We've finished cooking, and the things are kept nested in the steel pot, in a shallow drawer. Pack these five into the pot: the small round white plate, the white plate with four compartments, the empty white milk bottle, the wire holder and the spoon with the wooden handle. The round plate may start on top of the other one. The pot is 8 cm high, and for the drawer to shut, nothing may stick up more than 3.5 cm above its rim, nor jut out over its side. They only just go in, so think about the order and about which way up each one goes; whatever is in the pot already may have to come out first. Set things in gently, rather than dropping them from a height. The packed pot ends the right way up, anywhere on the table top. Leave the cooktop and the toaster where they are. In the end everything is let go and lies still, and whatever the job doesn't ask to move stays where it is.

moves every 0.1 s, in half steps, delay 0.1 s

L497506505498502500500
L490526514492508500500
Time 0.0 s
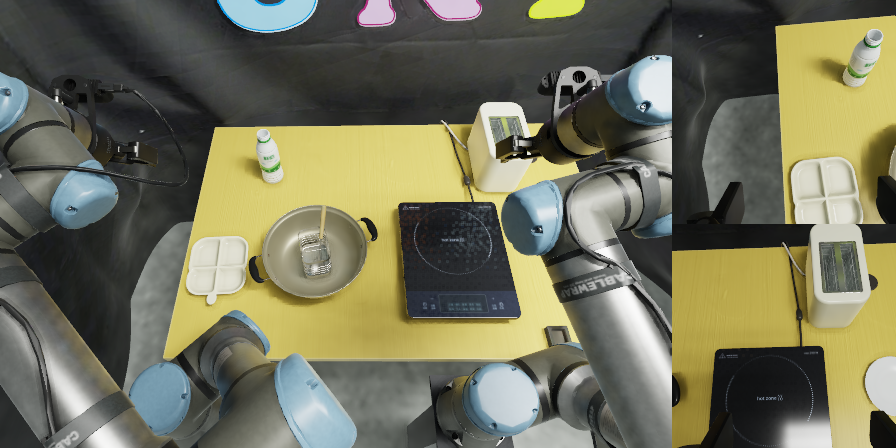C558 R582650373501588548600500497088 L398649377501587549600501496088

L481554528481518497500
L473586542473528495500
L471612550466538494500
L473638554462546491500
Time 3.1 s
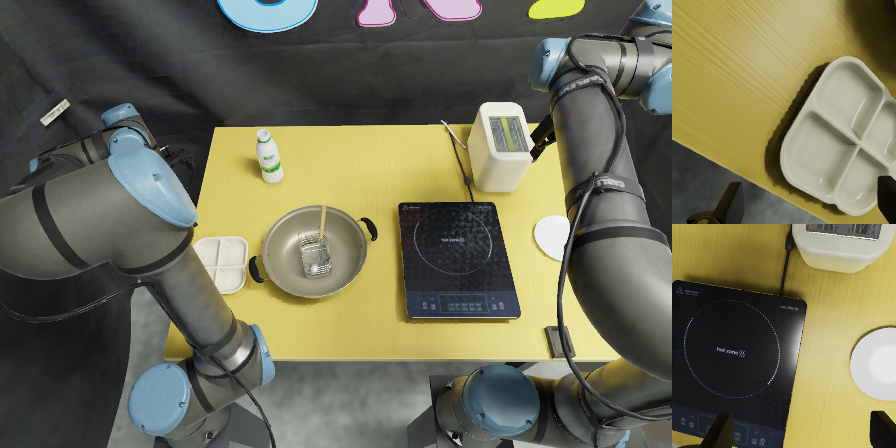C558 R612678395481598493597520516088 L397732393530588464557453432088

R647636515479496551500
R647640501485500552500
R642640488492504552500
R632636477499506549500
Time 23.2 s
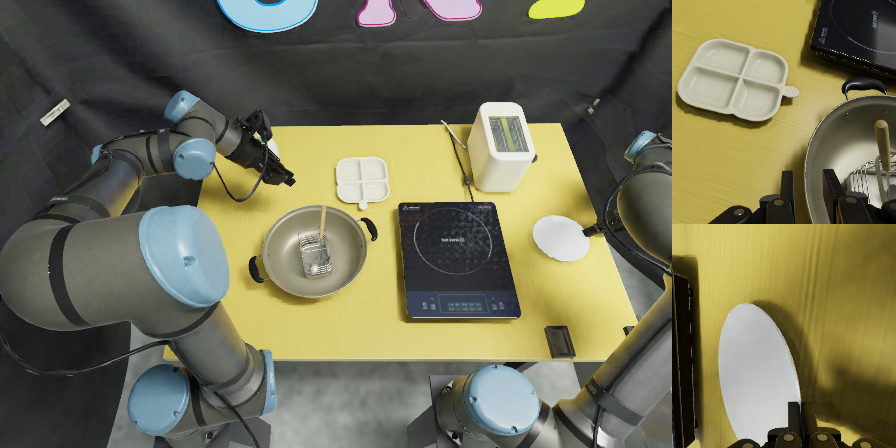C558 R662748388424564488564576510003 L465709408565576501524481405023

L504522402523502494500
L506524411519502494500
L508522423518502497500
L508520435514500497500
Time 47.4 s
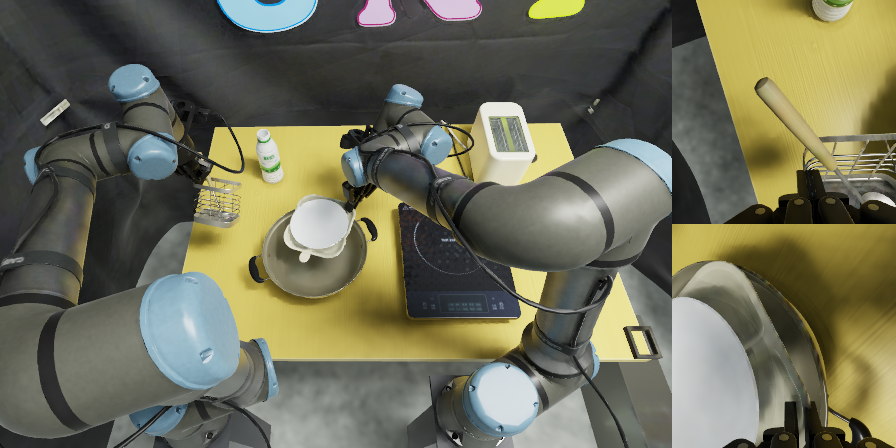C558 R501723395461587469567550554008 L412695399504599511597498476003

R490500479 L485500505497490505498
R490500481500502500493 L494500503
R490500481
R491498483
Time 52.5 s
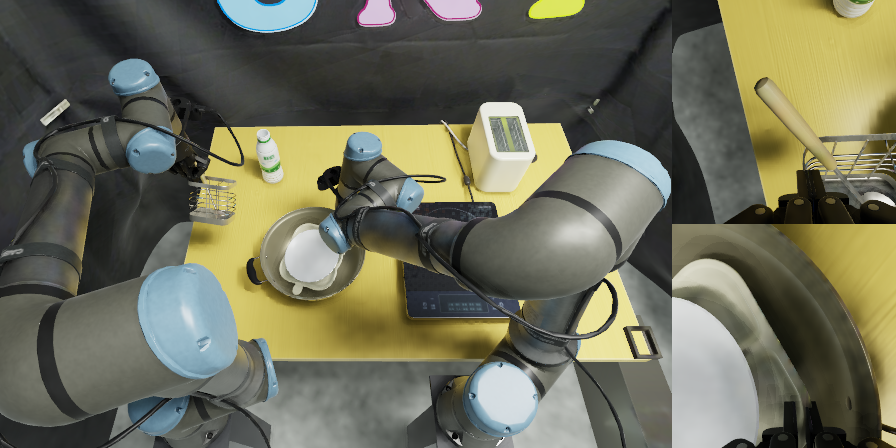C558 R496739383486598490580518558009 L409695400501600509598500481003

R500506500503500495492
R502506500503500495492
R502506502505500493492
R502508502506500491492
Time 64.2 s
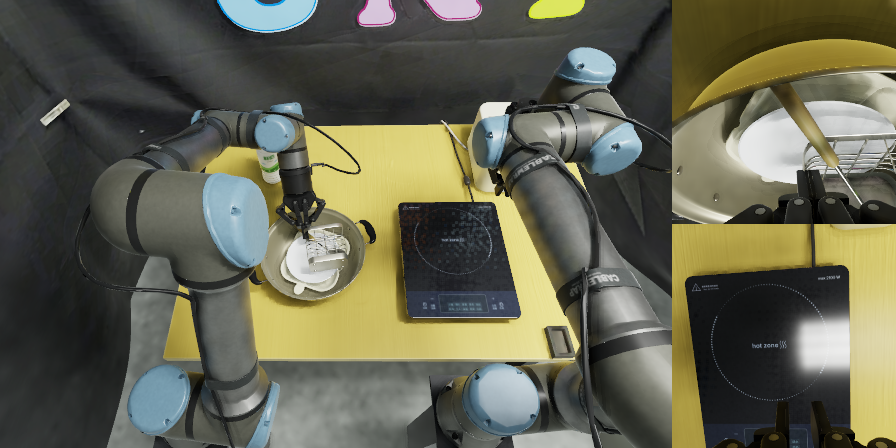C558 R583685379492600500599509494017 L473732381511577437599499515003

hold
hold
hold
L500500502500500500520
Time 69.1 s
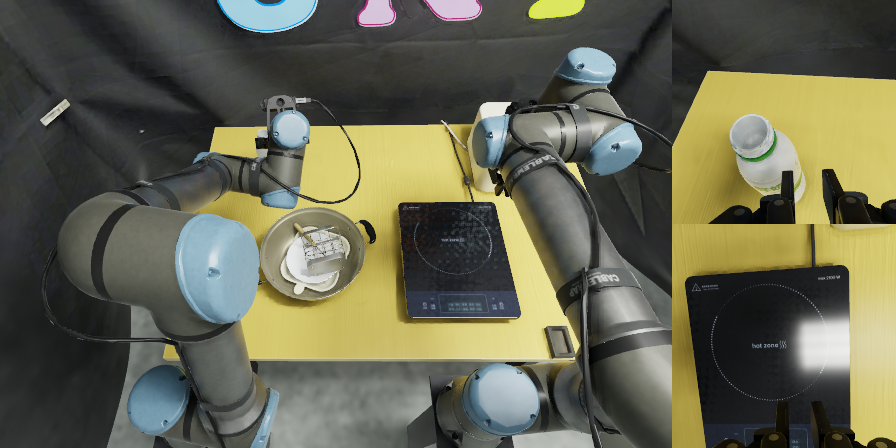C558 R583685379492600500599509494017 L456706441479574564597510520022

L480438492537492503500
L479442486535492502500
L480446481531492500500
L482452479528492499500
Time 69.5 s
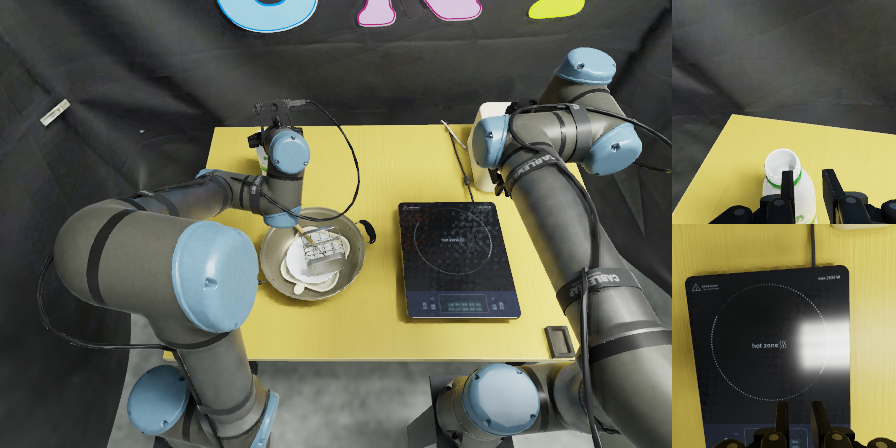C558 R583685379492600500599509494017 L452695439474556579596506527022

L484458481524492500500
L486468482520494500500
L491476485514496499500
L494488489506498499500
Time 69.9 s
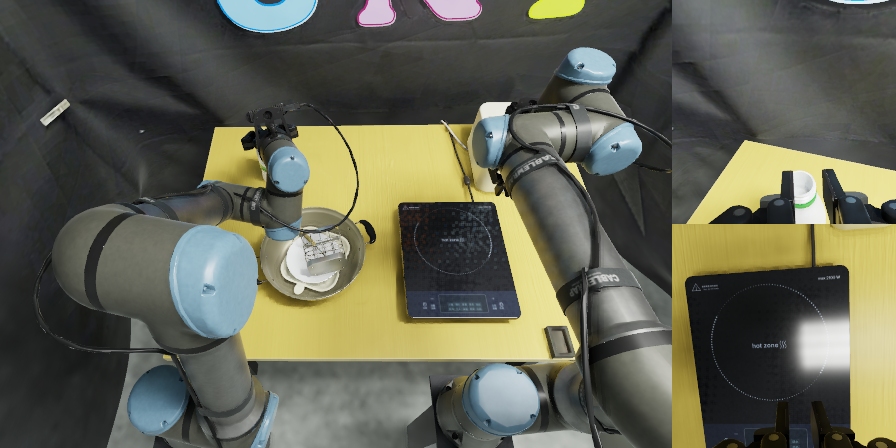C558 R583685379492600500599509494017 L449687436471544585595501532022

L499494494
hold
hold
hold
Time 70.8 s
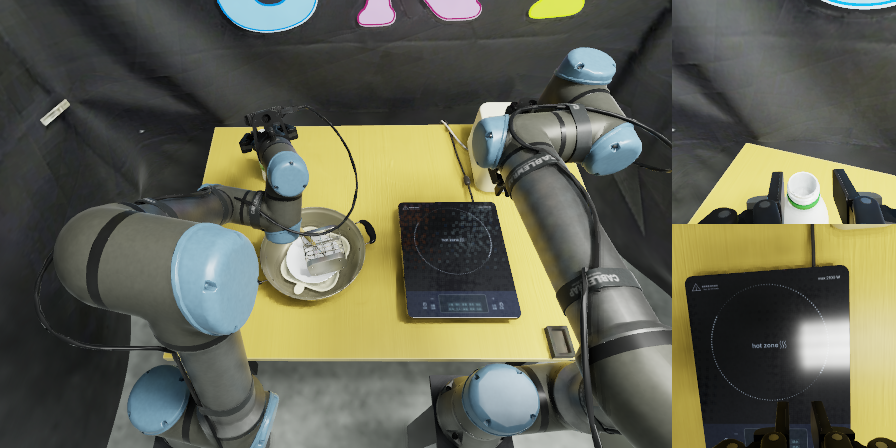C558 R583685379492600500599509494017 L448688436470543585595500533042

L495524515500500500515
L495524515
L495522515
L493526516
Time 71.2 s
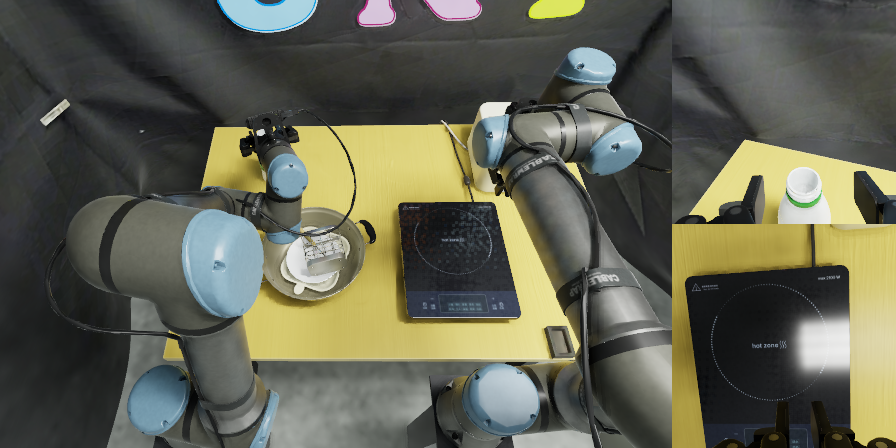C558 R583685379492600500599509494017 L447693439470543585595500533063

L495524515
L495524515
L495524517
L495524515
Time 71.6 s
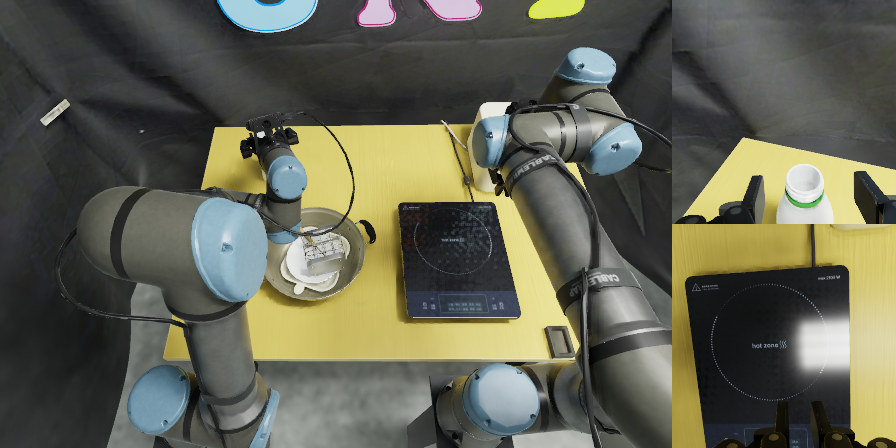C558 R583685379492600500599509494017 L447697441470543585595500533063

L494524513
L494522513
L494522513
L496514511
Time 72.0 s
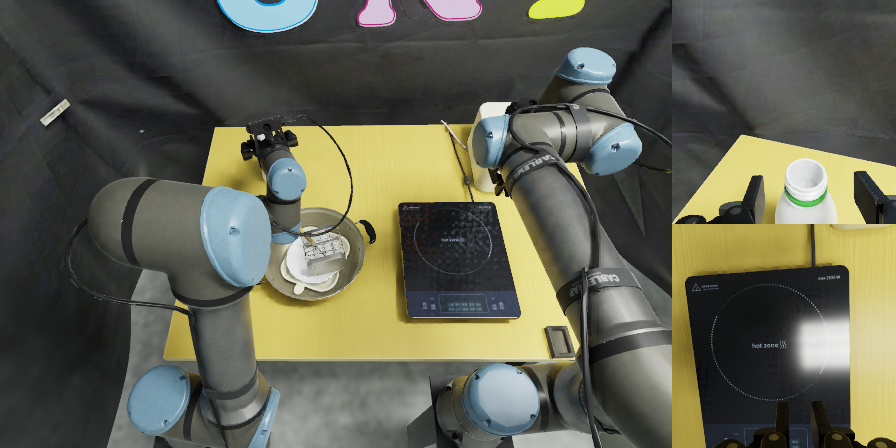C558 R583685379492600500599509494017 L446701443470543585594500533063

L498514509
L496514511
L496516511
L496514511
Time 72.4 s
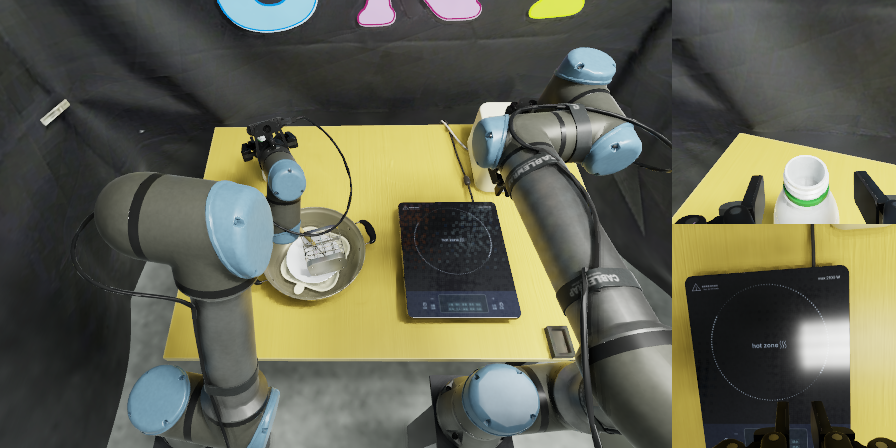C558 R583685379492600500599509494017 L445704445470543585594500533063

L498514509
L496510509
L496508511
L496506511
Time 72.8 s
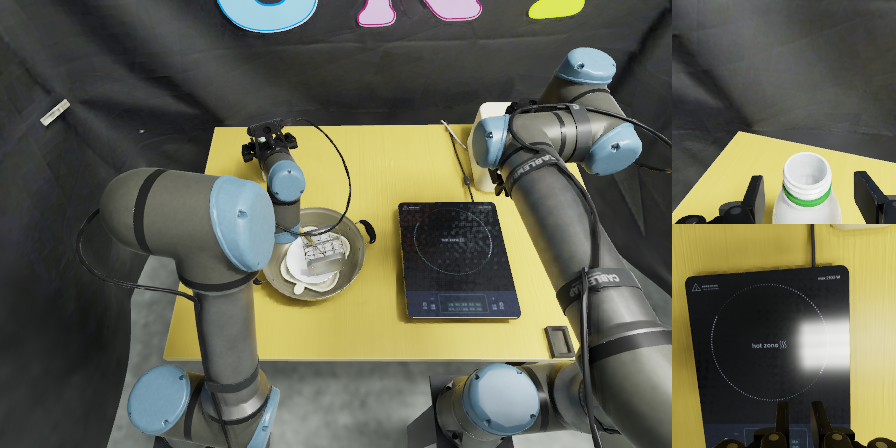C558 R583685379492600500599509494017 L445706446470543585594500533063

L498506511
L496504509
L498504509
L497504507
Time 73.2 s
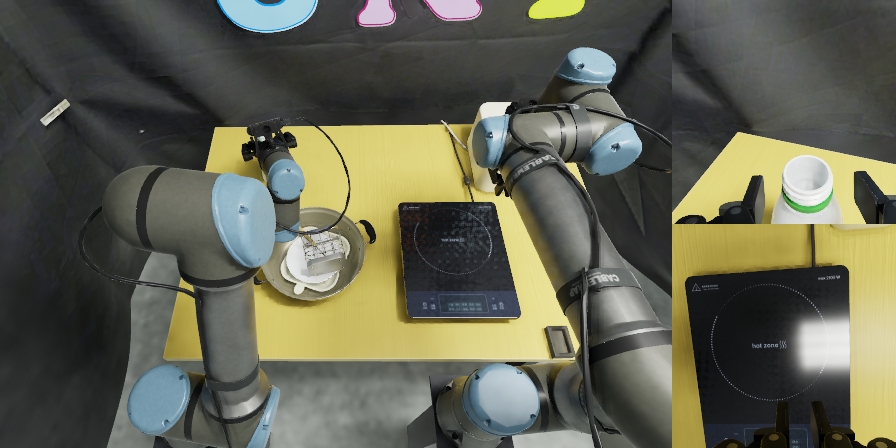C558 R583685379492600500599509494017 L444707448470543585594500533063

L497504507
L497504507
L497504507
L497502507
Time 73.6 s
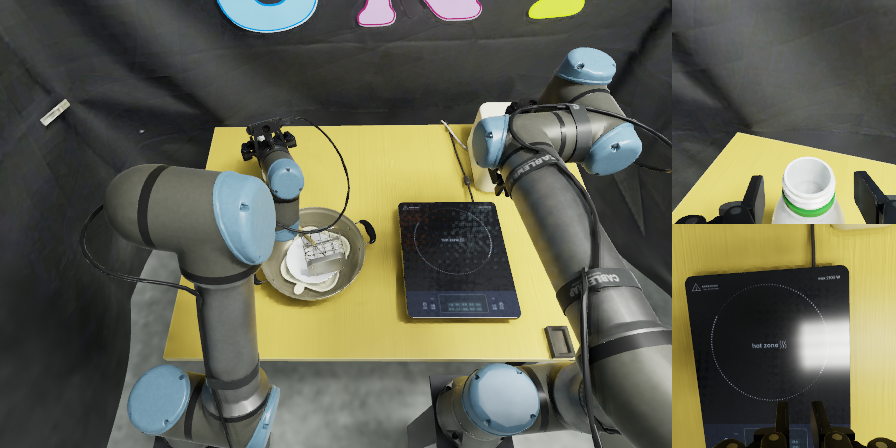C558 R583685379492600500599509494017 L444708449470543585594500533063

L497502507
L497502507
L497504507
L497502507
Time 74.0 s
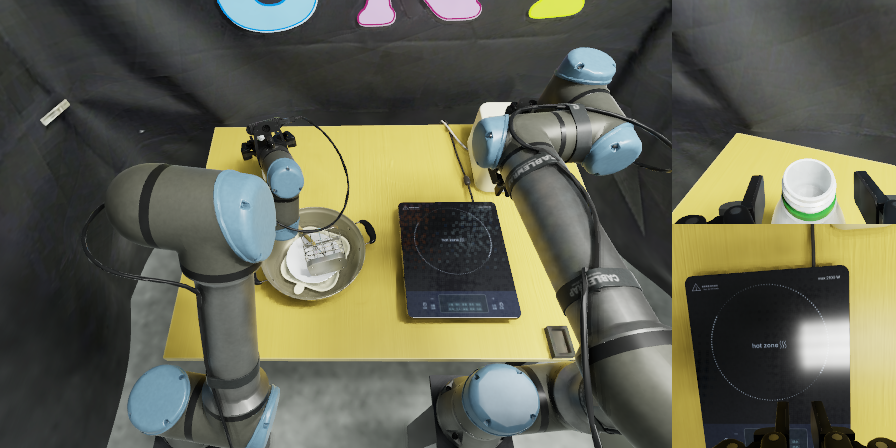C558 R583685379492600500599509494017 L444708449470543585594500533063

L497504507
L497504507
L497504507
L499500504
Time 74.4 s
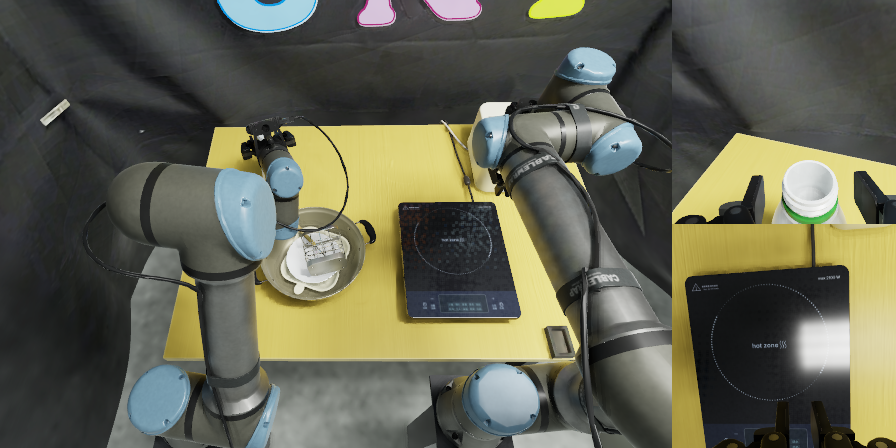C558 R583685379492600500599508494017 L443709450470543585594500533063

hold
hold
hold
L500500500502500502460
L500500500500500502460
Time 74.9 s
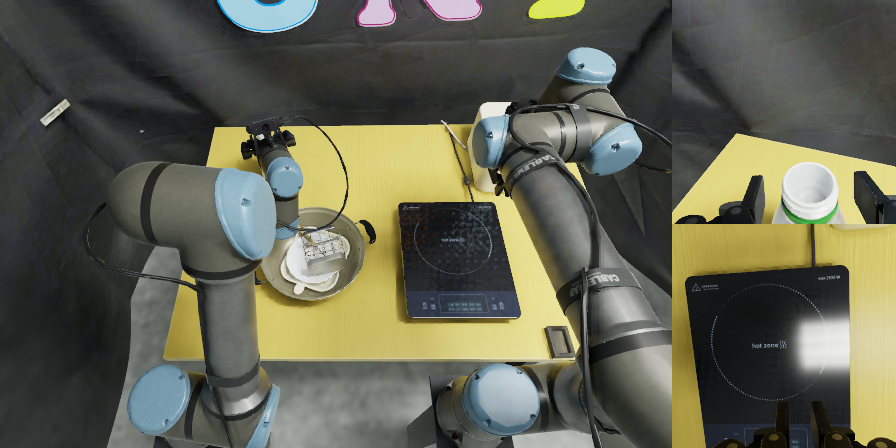C558 R583685379492600500599508494017 L443709451470543585595500533062

L500500500500500500460
L500502500500500500460
L500498500502500500466
L498500500500500500466
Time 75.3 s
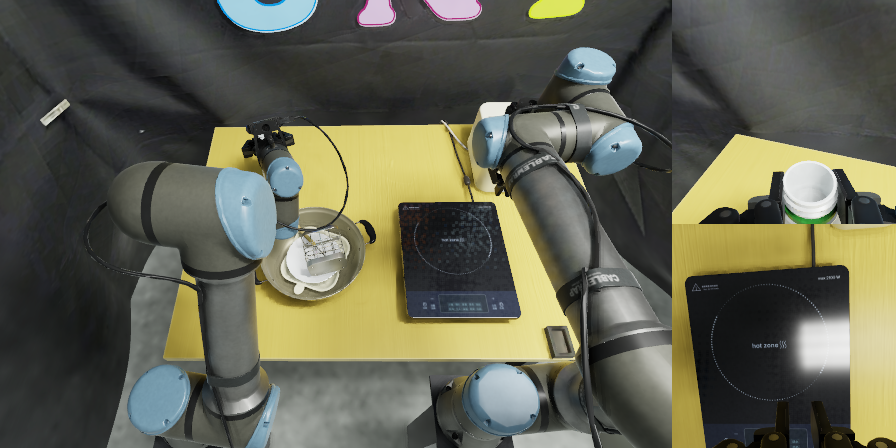C558 R583685379492600500599508494017 L443709451470542586595500533035

L500502500498500500466
hold
hold
hold
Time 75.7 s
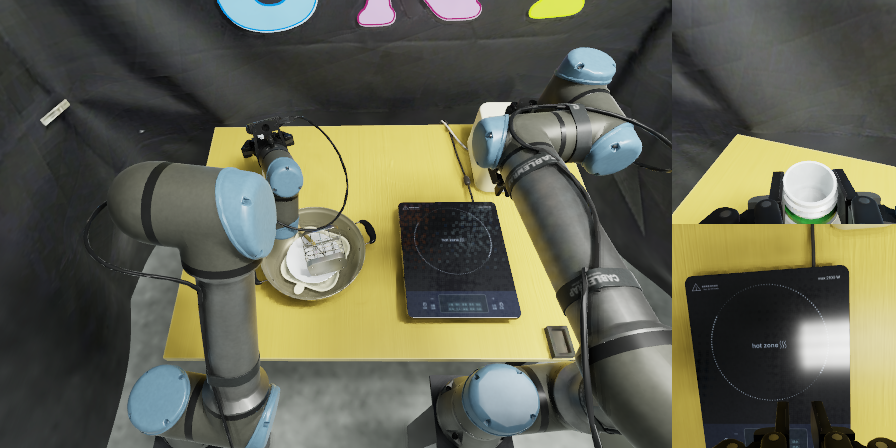C558 R583685379492600500599508494017 L443709451470542586594500533035

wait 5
L500498500
L502496500498500498490
L502490502494500499490
L504480501489498498490
L504472499486498499490
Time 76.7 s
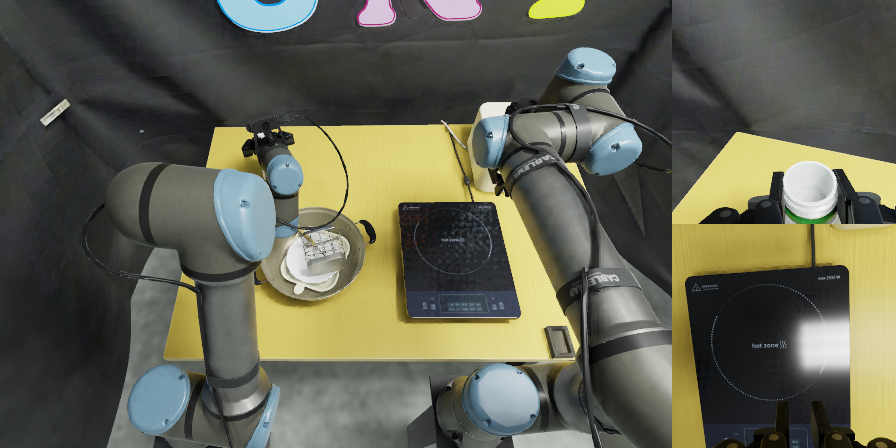C558 R583685379492600500599508494017 L443708451470545584594501533035

L503466495484498499490
L502462491482498499490
L503456485479496498490
L503452475477496498490
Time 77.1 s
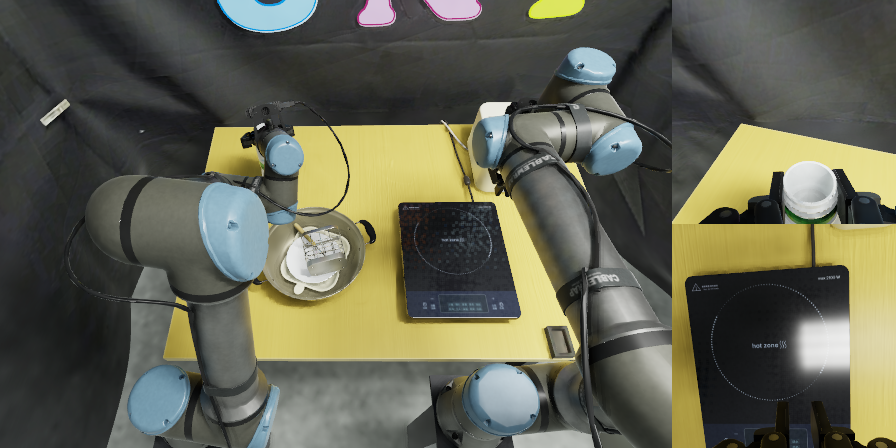C558 R583685379492600500599508494017 L444703450469554578594504534035

L500448467475496499490
L498446458476496500490
L497442452475494499490
L498442443478494500490
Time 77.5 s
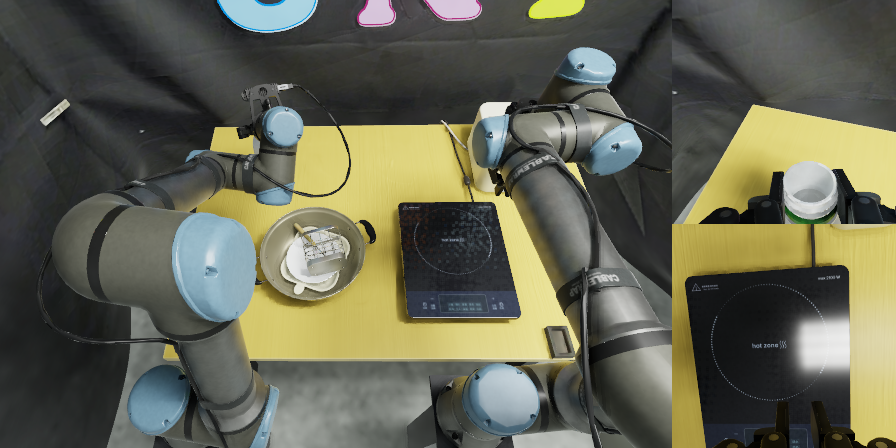C558 R583685379492600500599508494017 L444694444468566568593510535035

L494442438478494500490
L493446432478496500490
L491448432480496500490
L494452434482496499490
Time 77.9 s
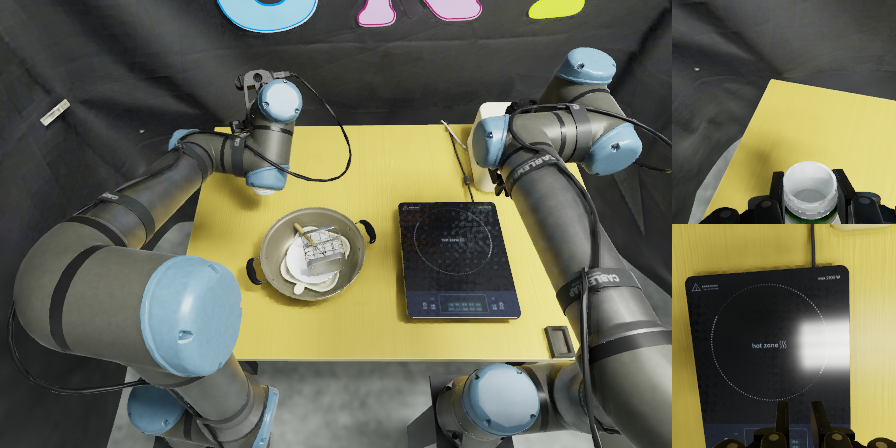C558 R583685379492600500599508494017 L443685432466576556592515536035

L493458440484496501490
L492464449486496503490
L493472461490498502490
L495482474
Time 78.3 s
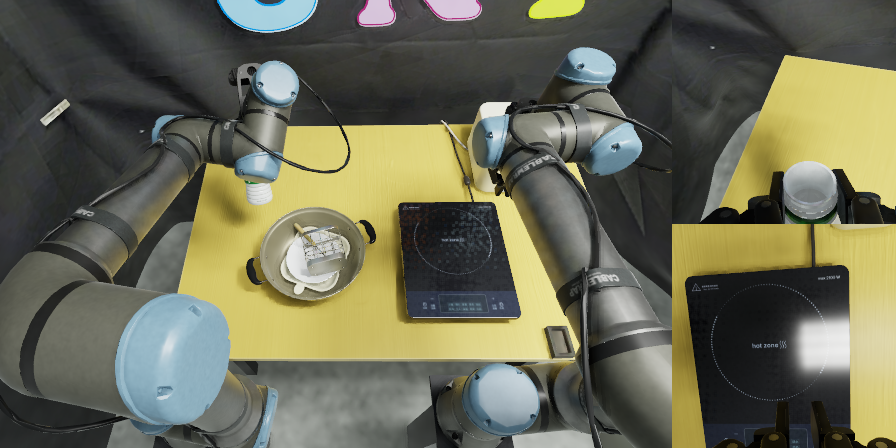C558 R583685379492600500599508494017 L442678422464581547591520536035

L498490488
L500496498
hold
hold
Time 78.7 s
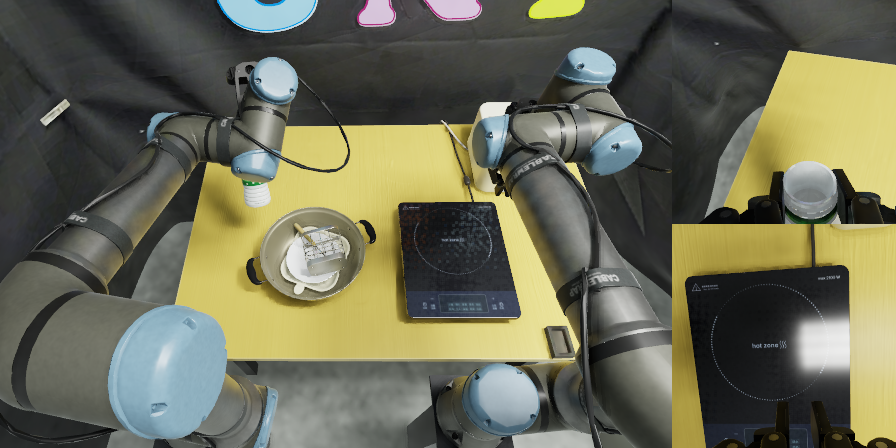C558 R583685379492600500599508494017 L442676420464581546591520536035

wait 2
L502506498498498498490
L507524495489498498490
L515548491479498498490
L523572483467500498490
L530588474458498496490
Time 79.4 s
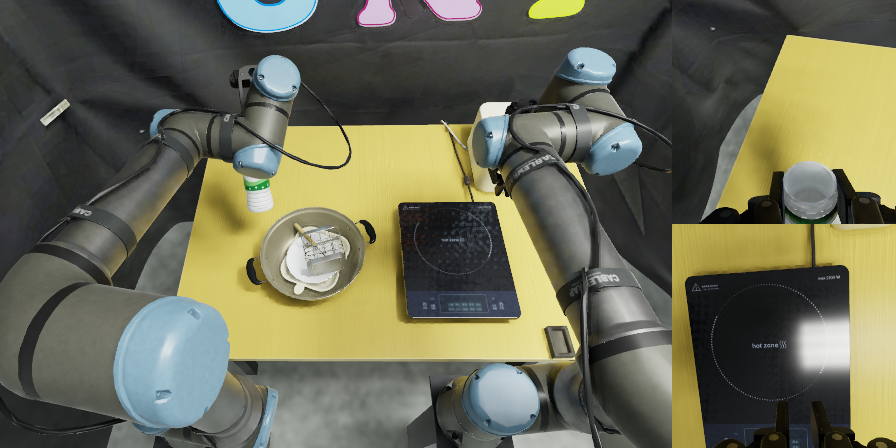C558 R583685379492600500599508494017 L443682419464585539591522535035

L535598461450496495490
L535600449445492498490
L535596436443492499490
L533586429443490501490
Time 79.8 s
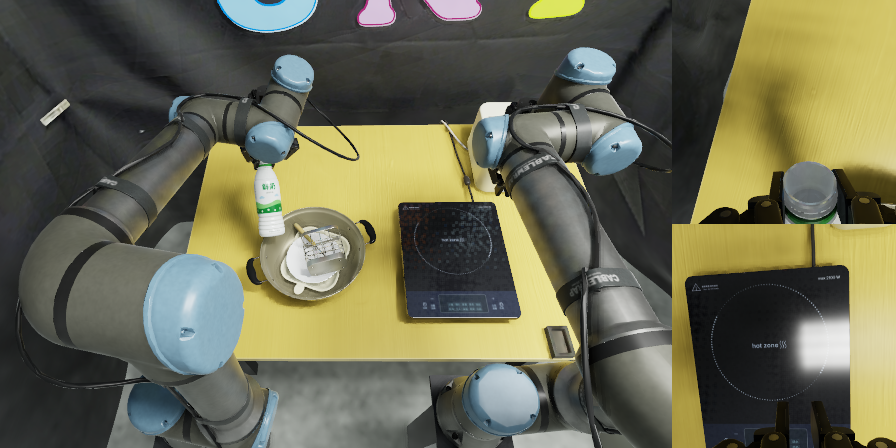C558 R583685379492600500599508494017 L449699411465593509590531530035

L533572425443490501490
L529558425446488504490
L524544430452488505490
L519532439460490505490
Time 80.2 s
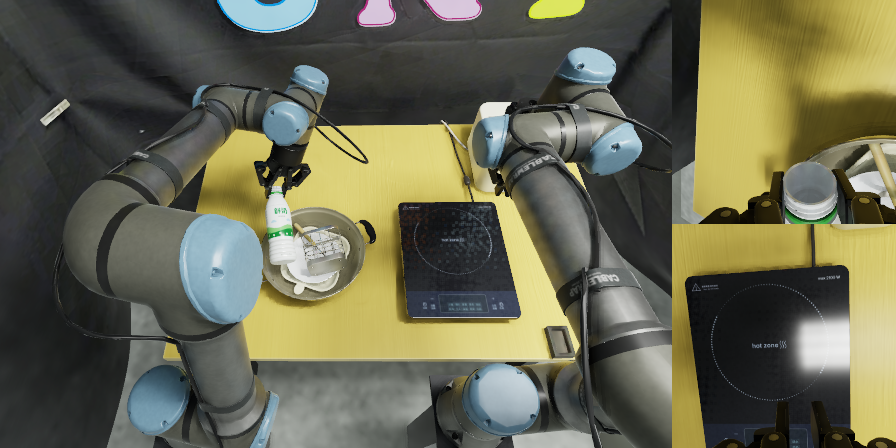C558 R583685379492600500599508494017 L455712398465590474588541523035

L515518452470492504490
L509510470480496502490
L504504487492498501490
hold
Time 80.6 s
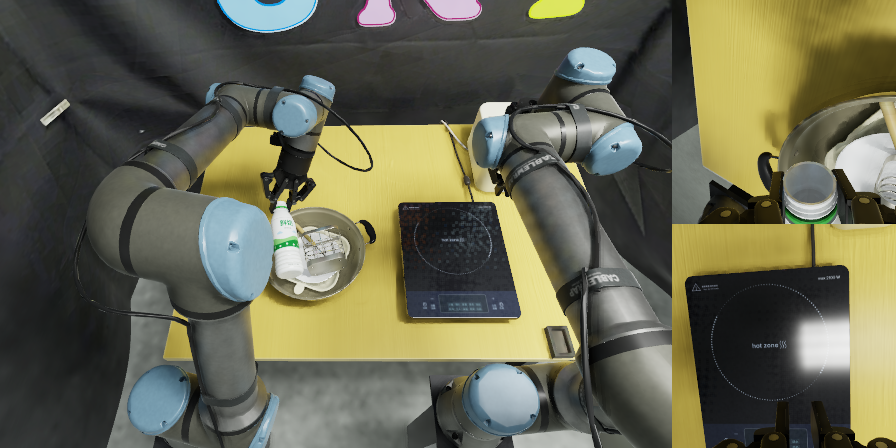C558 R583685379492600500599508494017 L457715390464583457586547519035

hold
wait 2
L502512500
L502524502
L502526500
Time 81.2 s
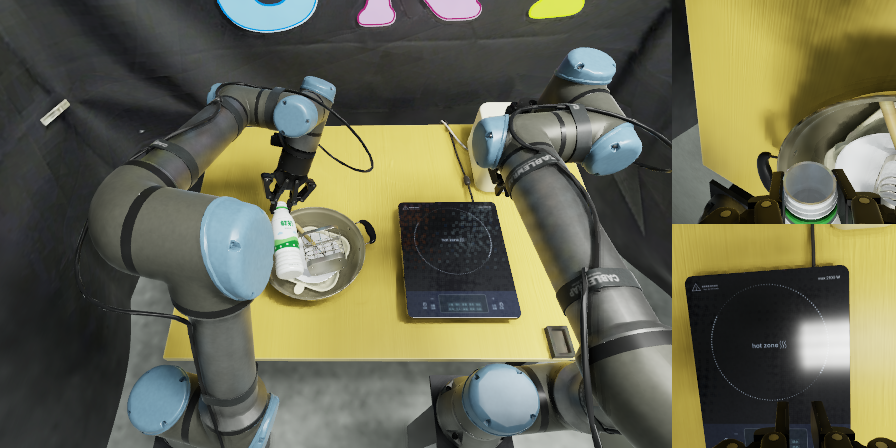C558 R583685379492600500599508494017 L457716390464583457586547519035

L502528500
L502528500
L502528502
L502524500
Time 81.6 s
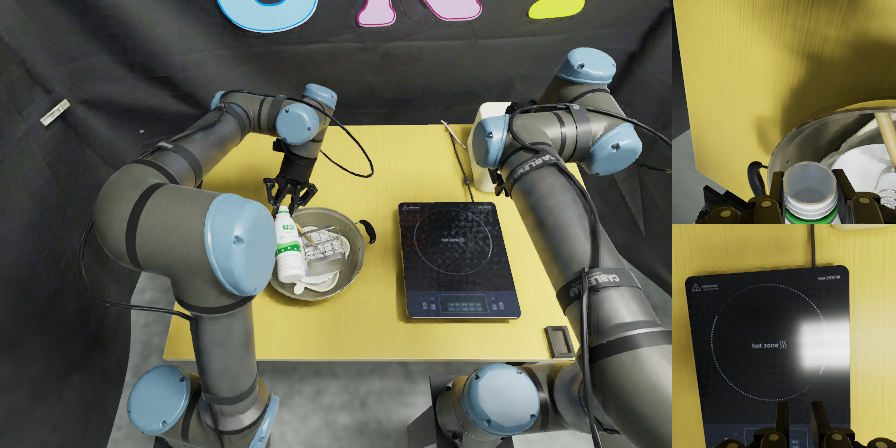C558 R583685379492600500599508494017 L458721390464583457586547519035

L502524500
L502524500
L502518500
L502516500
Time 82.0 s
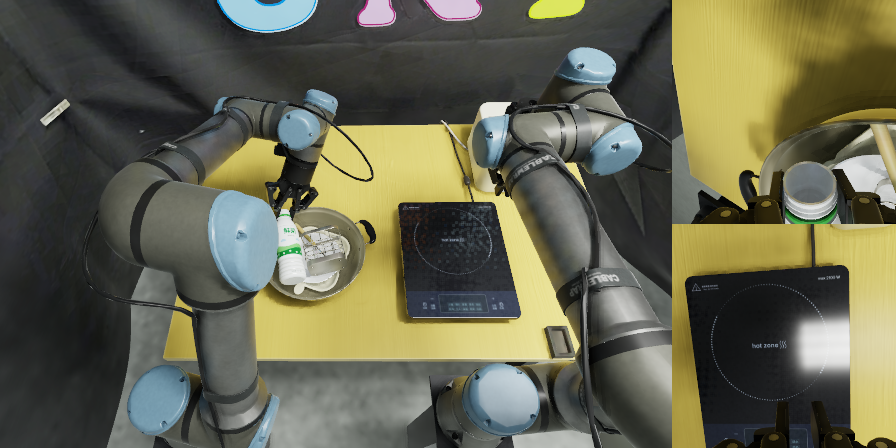C558 R583685379492600500599508494017 L458725390464583457586547519035

L502516498
L502518500
L502514498
L500514500
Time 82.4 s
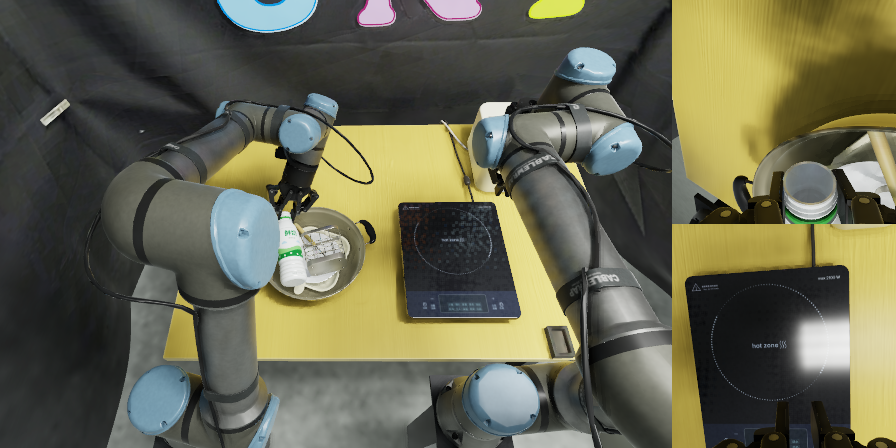C558 R583685379492600500599508494017 L458727390464583457586547519035

L500512498
L500514500
L500512498
L500512500
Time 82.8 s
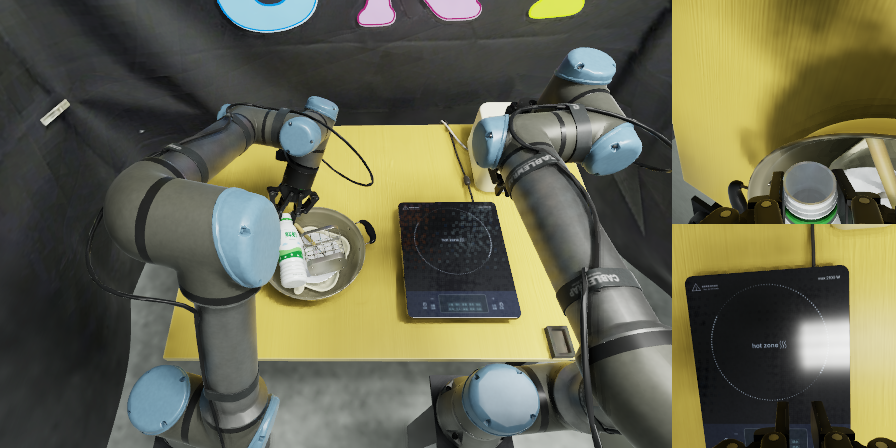C558 R583685379492600500599508494017 L458729390464583457586547519035

L500508498
L500508500
L500508498
L500508500
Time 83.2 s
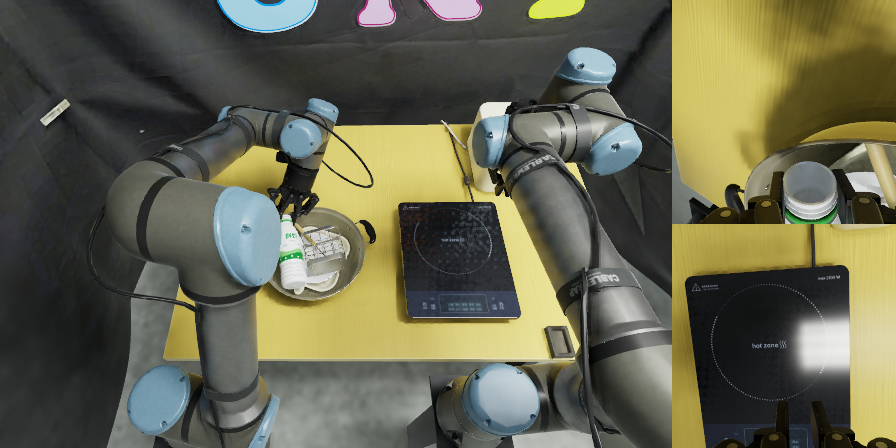C558 R583685379492600500599508494017 L458731390464583457586547519035

L500508498
L500508500
L500506500
L500506500
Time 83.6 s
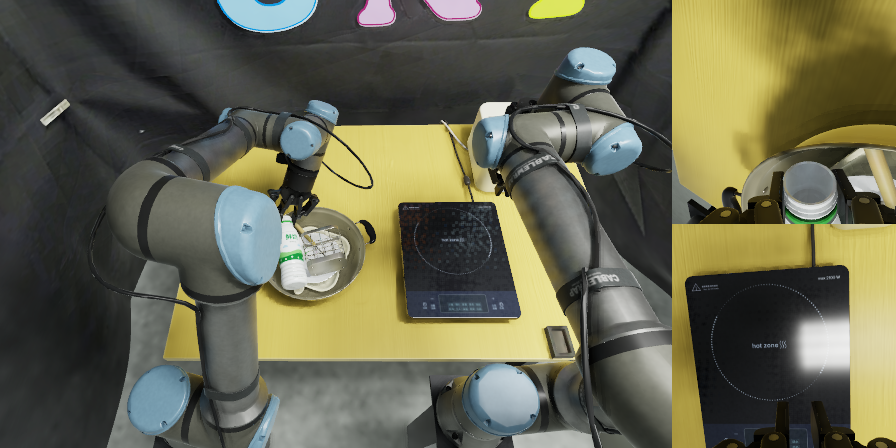C558 R583685379492600500599508494017 L458732390464583457586547519035

L500506500
L500508500
L500508498
L500508498
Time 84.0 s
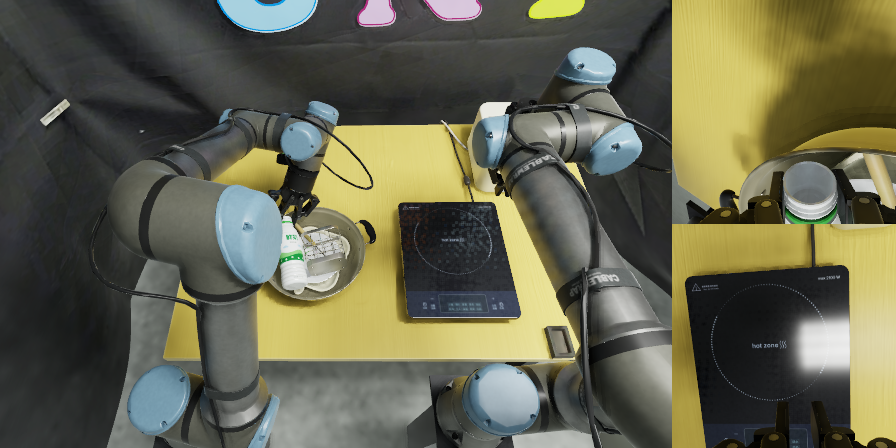C558 R583685379492600500599508494017 L458733390464583457586547519035

L500508498
L500506500
hold
hold
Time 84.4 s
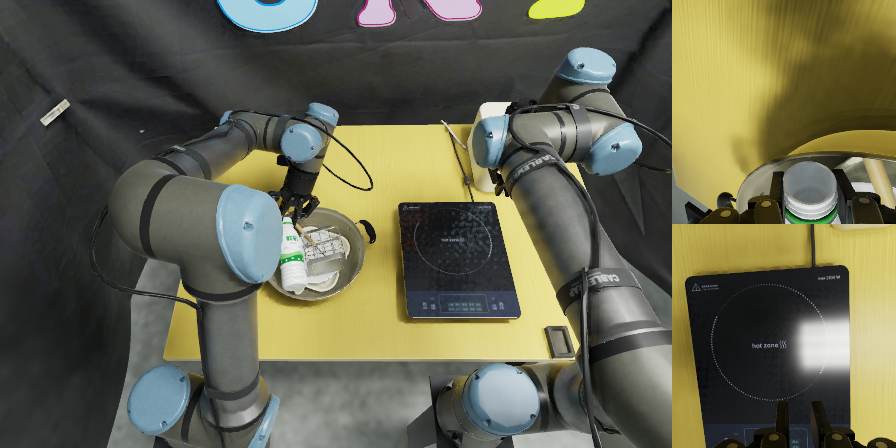C558 R583685379492600500599508494017 L458734390464583457586547519035

hold
hold
L500500500502500500514
L500500500502500500512
L500500500502500500512
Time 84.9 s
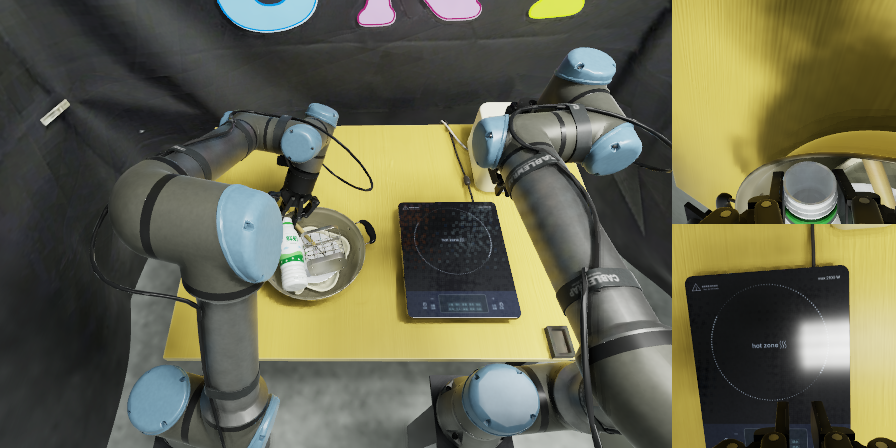C558 R583685379492600500599508494017 L458734390464583457586547519038

L500498500500500500506
hold
hold
hold
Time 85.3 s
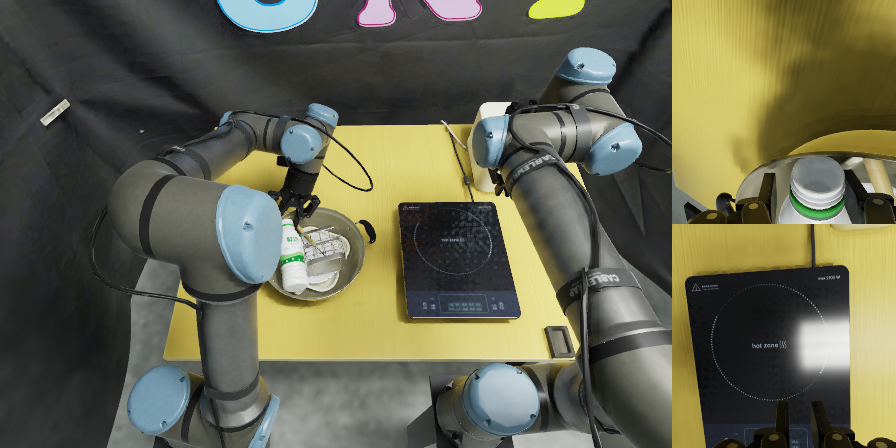C558 R583685379492600500599508494017 L458734390464583457586547519047

hold
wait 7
L506486509
L520452531
L537406556
